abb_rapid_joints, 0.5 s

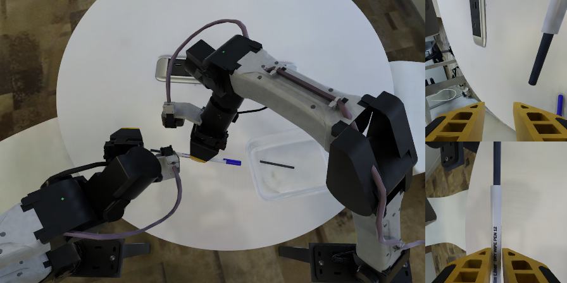R joints 44 126 104 -76 -40 -38, 211 46 107, -53 40 -75, 81 -5 -59, 8. L joints -54 58 31 -27 -38 49, 229 172 130, 78 -1 -63, -63 1 -78, 25. Camera 40 9 710, 31 1 -95, 2 -100 0
T_ROB_R: MoveAbsJ [44.1,126.2,104.3,-75.7,-40.4,-37.9], vmax, fine, tool0;
T_ROB_R: g_MoveTo 7.8;
T_ROB_L: MoveAbsJ [-54.5,58.3,31.0,-26.8,-38.3,49.5], vmax, fine, tool0;
T_ROB_L: g_MoveTo 24.6;

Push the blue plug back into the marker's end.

T_ROB_R: MoveAbsJ [39.1,107.9,72.3,-37.9,-51.4,-26.3], vmax, fine, tool0;
T_ROB_R: g_MoveTo 0.0;
T_ROB_L: MoveAbsJ [-32.3,63.8,38.2,-42.2,-11.7,65.8], vmax, fine, tool0;
T_ROB_L: g_MoveTo 32.4;
